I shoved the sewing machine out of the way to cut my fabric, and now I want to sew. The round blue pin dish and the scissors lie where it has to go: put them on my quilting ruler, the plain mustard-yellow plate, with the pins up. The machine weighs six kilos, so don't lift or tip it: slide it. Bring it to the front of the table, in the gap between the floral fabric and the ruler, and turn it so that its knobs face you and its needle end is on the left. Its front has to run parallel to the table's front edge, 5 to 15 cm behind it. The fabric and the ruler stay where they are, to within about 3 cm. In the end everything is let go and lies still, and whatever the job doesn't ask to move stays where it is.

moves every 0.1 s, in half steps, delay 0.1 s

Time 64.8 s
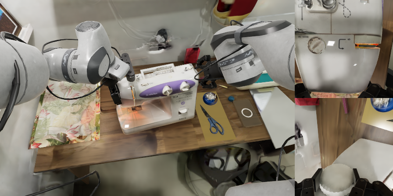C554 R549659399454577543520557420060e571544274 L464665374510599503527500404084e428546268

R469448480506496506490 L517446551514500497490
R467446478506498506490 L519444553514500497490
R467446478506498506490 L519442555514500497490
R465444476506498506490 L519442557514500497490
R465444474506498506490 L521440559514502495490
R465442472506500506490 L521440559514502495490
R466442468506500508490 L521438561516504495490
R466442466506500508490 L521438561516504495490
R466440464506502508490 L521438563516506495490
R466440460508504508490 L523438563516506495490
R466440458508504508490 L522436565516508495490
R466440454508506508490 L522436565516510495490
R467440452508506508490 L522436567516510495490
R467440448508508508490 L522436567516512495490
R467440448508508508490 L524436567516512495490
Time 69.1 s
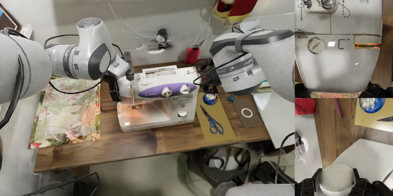C554 R552659393460577549512557419060e571543267 L464665377509600503516501401084e428547271

R502502470500506500490 L501502486498506500490
R502502470500506500490 L501502486498506500490
R502502470500506500490 L501502486498506500490
R502502470500506500490 L501502486498506500490
R502502470500506500490 L501502486498506500490
R502502470500506500490 L501502486498506500490
R502502470500506500490 L501502486498506500490
R502502470 L501502486498506500490
R502502470 L501502486498506500490
R501500488500502500528 L500500492500504500514
R500500504500500500528 L502498498500500500500
R502498504500500500528 L500498498
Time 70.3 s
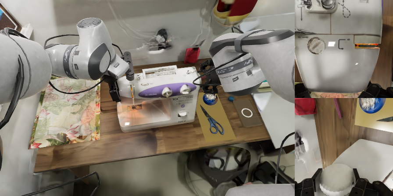C554 R552659393460578549512557419067e571543267 L464664378509600503516501401088e428547271

R502496504500500500521 L500498496
R506490504502500500512 L495506490
R508484504 L493510490
R518476501 L481508489
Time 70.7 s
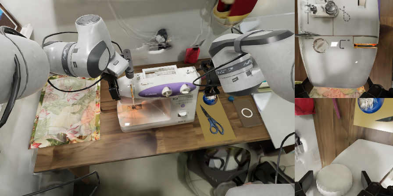C554 R552660392460578548511557418088e571543268 L464662378510599504516502401088e428547270

R526470497 L471506486
R538456492 L453500483
R547444487 L441494481
R549438481 L437492475
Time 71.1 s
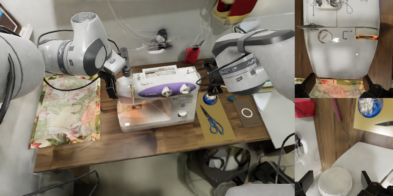C554 R556658393461578548513556418088e571543266 L459659379509599504517502401088e427546268

R549438475 L438494471
R537448474 L454502469
R527458475 L468510470
R513468479 L484518471
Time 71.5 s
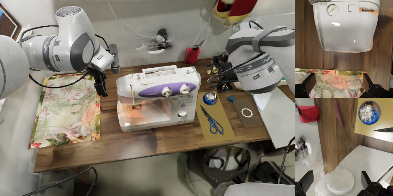C554 R563652391460578549512557419088e572543261 L450655378508600504517503401088e425545265

R505478484 L495522474
R501482486 L499526476
R501484488 L501526478
R501484490 L501526480
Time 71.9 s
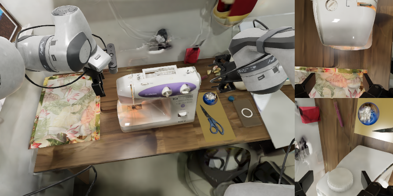C554 R564651390460578549512557419088e572543258 L449655377508600504517503401088e425545263

R501482490 L501524480
R502484492 L501522484
R502488492 L501514490
R500494496 L500506498
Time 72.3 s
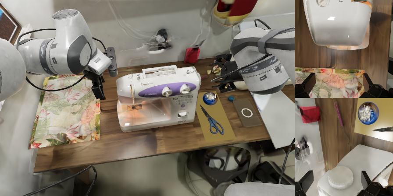C554 R564649389460577549512557419088e572543257 L450658374509600502516500401088e425545263

hold
L500498506
R500504502 L502498504
R500504502
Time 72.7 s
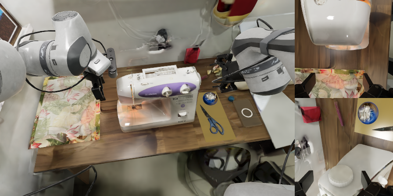C554 R564649389460577549511558419088e571543255 L449658375509600502516501401088e425545263

R500502504
R500502504
R500502504
R502502504
R502502504
R502502504
R500502504
R500502504
R500502504
R500500504
R500498504
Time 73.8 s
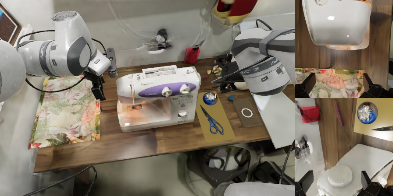C554 R564649389460577549511557419088e571543256 L449658375509600503516501401088e425545263

R500498504
R500498504
hold
hold
hold
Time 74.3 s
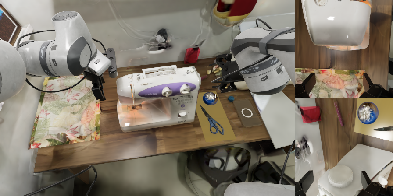C554 R564649389460577549511557419088e571543256 L450658375509600503516501401088e425545263

hold
hold
hold
hold
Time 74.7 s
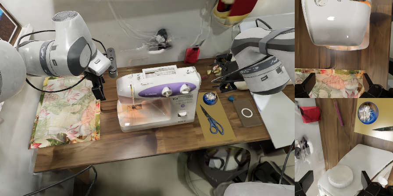C554 R564649389460577549511557419088e571543256 L450658375509600503516501401088e425545263

hold
hold
hold
hold
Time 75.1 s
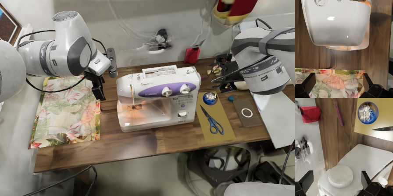C554 R564649389460577549511557419088e571543256 L450658375509600503516501401088e425545263

hold
hold
hold
hold
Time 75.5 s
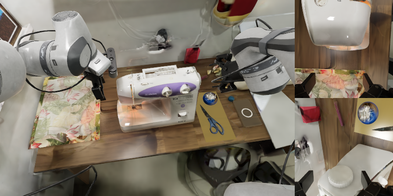C554 R564649389460577549511557419088e571543256 L450658375509600503516501401088e425545263

done
